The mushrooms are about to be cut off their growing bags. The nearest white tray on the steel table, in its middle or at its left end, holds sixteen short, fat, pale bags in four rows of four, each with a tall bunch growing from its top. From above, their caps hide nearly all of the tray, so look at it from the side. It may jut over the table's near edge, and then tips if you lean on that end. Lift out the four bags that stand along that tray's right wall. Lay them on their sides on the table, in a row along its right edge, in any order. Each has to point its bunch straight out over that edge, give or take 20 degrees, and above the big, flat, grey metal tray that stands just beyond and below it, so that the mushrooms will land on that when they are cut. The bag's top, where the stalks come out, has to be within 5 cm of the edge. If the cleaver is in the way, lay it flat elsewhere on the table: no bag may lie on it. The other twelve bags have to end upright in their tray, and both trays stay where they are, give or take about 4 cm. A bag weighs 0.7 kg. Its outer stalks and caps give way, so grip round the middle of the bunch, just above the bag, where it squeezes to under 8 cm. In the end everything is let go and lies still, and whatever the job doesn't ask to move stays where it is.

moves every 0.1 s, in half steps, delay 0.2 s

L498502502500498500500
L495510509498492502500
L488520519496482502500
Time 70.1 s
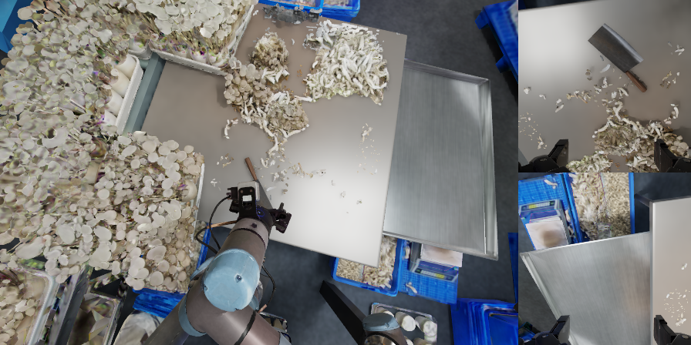C579 R674651191520587545408501539087 L506652261520587546408500539088

L477534532492472505500
L466550546491458507500
L455564557489446511500
L444576568489436513500
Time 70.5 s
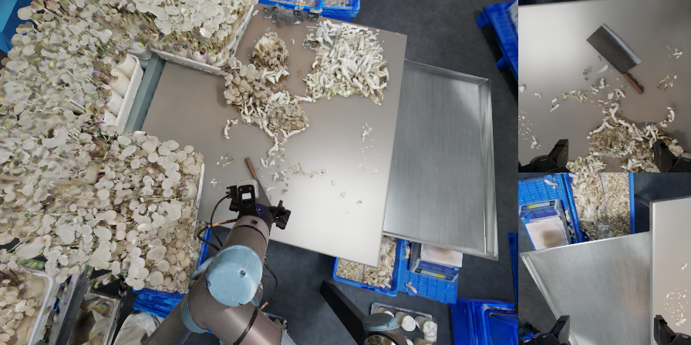C579 R674651191520587545408501539087 L505654263516588546406500533088

L433586575492426517500
L421594578494418519500
L409602579496410520500
L397606580500406524500
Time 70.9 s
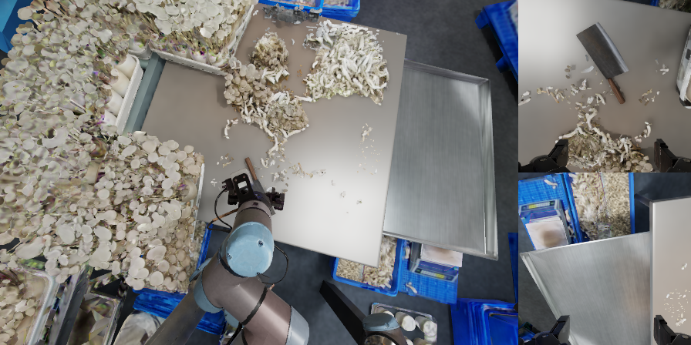C579 R674651191520587545408501539087 L499663271500590544400496508088

L389608579505402526500
L381608576511400529500
L376606570515402533500
L372604565521404534500
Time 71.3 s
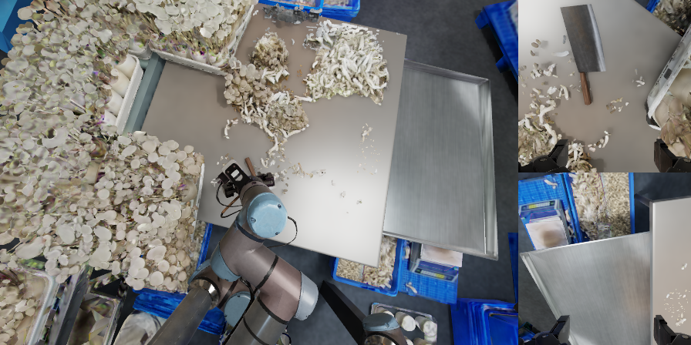C579 R674651191520587545408501539087 L487675281475589538406487470088

L371600559526408538500
L373596553530414539500
L374592549534420541500
L378586542536426541500
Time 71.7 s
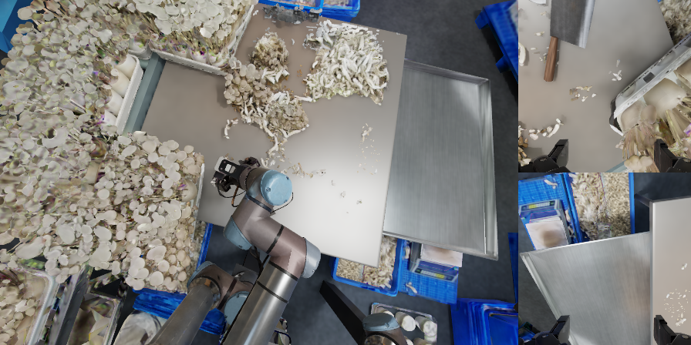C579 R674651191520587545408501539087 L472688289449581529428479434088

L383580538538434540500
L391574533540442538500
L400568528540450536500
L410562525538458535500
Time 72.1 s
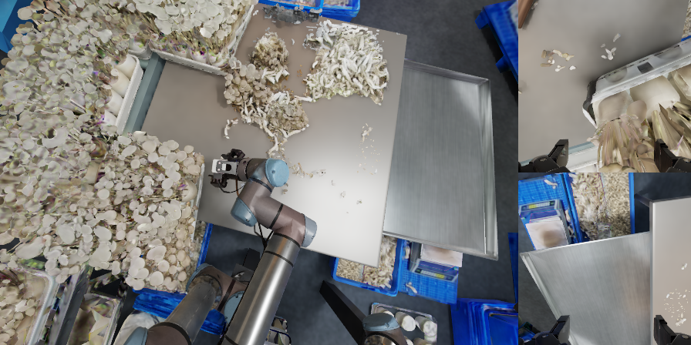C579 R674651191520587545408501539087 L457698294429567520457481412088

L420554520535466533500
L431548517531472529500
L443540514526478524500
L455532510522484518500
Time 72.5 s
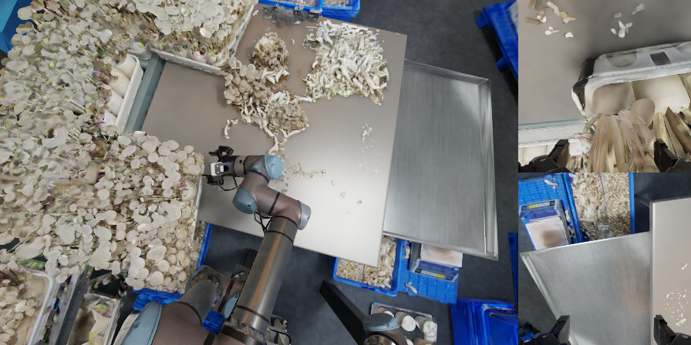C579 R674651191520587545408501539087 L446706298416553515476491403088

L467524507515490513500
L478516504509494509500
L488510503505496506500
L494506503
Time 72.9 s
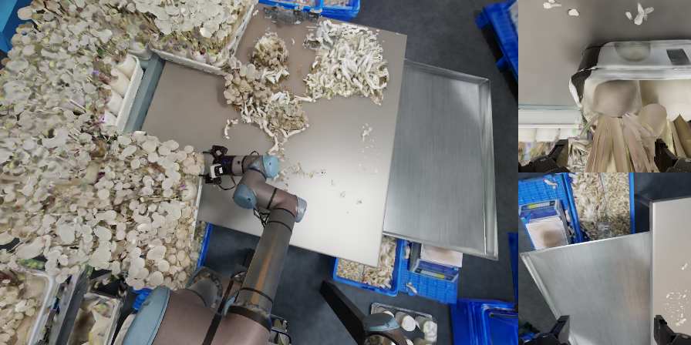C579 R674651191520587545408501539087 L441710299411544514484498401088

L496502500
hold
hold
hold
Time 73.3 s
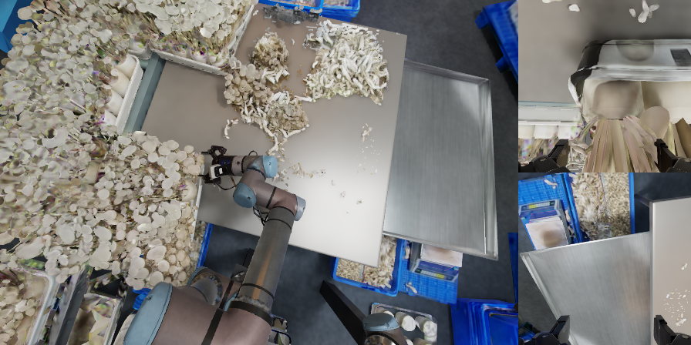C579 R674651191520587545408501539087 L439711299410542513485500401088

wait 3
L490502501500492500500
L478504502500486500500
L466506501500478500500
L458508502500474500500
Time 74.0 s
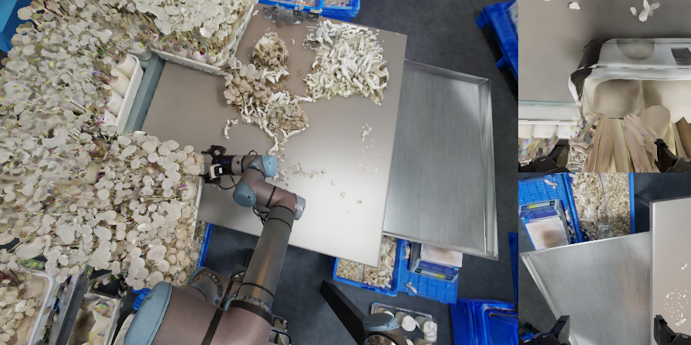C579 R674651191520587545408501539087 L439710299410542512486500401088

L462506502500476500500
L460506502502476500500
L458506502502474500500
L456506502502472500500
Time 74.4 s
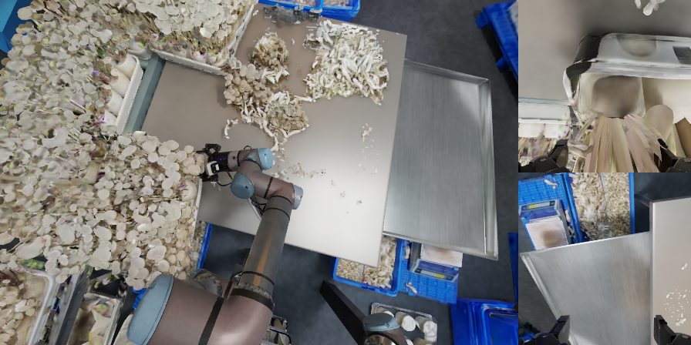C579 R674651191520587545408501539087 L435711300409542504496500400088

L454508502500470500500
L460506502500474500500
L460508500500482500500
L459508496500490500500
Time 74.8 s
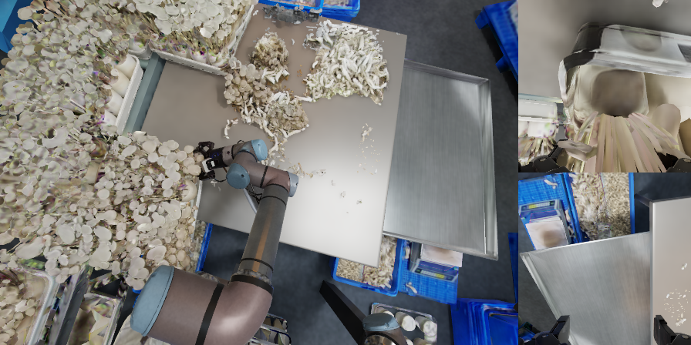C579 R674651191520587545408501539087 L429712300410542494507500400088

L457510494
L455510494
L453512493
L451512493
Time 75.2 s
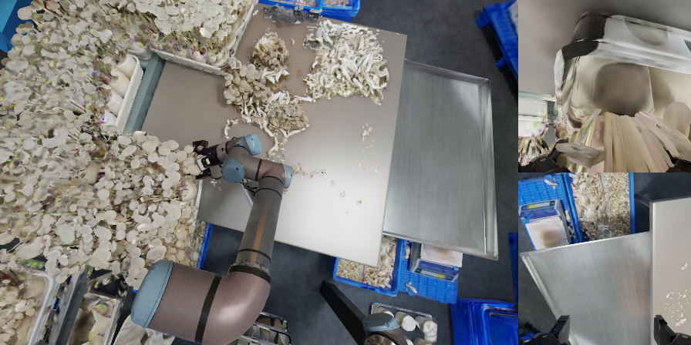C579 R674651191520587545408501539087 L425713300410542488513500401088

L451512493
L453512493
L465510493
L477506494
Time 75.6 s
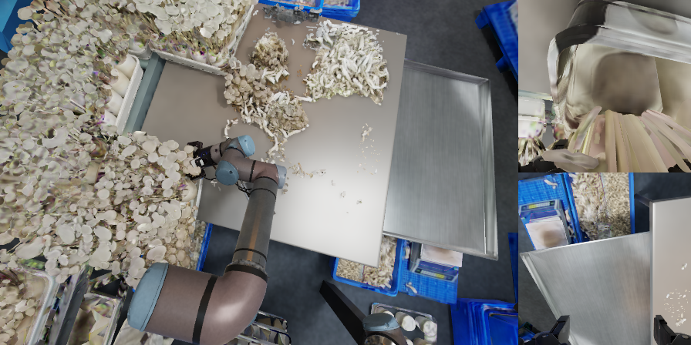C579 R674651191520587545408501539087 L419714299410542488513500401088

L488504497500500500460
L494502499500500500460
L498500498500500500460
hold
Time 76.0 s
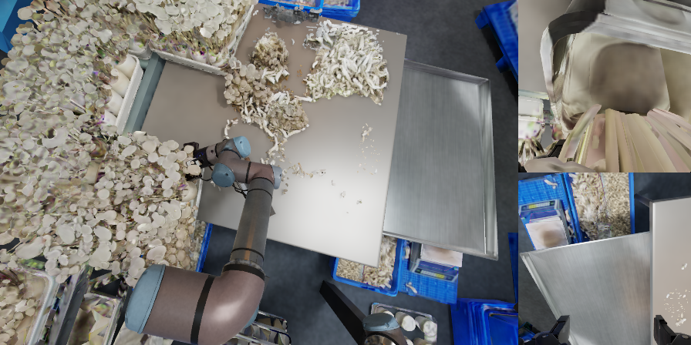C579 R674651191520587545408501539087 L415714299410542488513500401088

L500500498500500500460
L500500498500500500460
L500456498500498500460
L500412498500498500460
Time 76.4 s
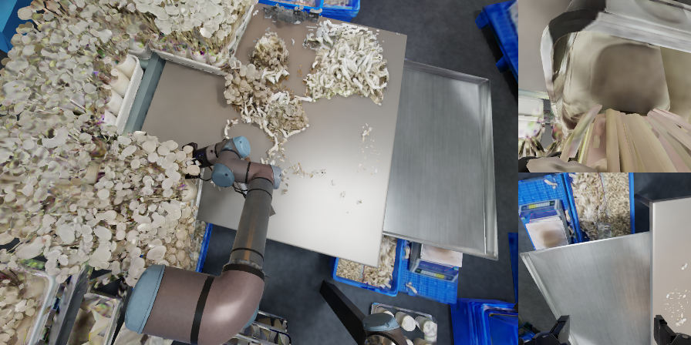C579 R674651191520587545408501539087 L415714299410542488513501401070

L500370498
L500338502
L511356509500516500490
L522380518500534500490
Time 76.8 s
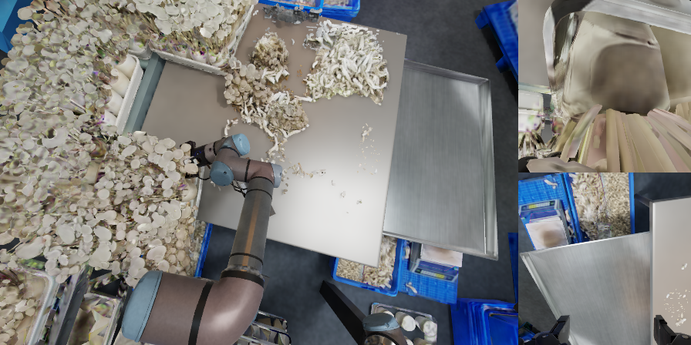C579 R674651191520587545408501539087 L415707299410542488514500401070

L533406527500550500490
L541426532500560500490
L546434534502564500490
L547438534502566500490
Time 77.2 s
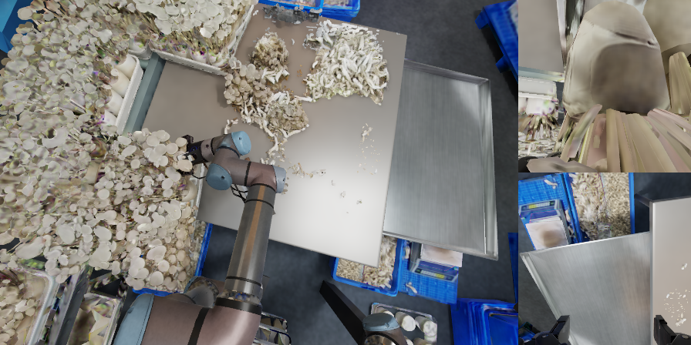C579 R674651191520587545408501539087 L417692300409542498503500400069

L547440534502568502490
L547440534502568502490
L537452525502552502490
L526464516502536502490
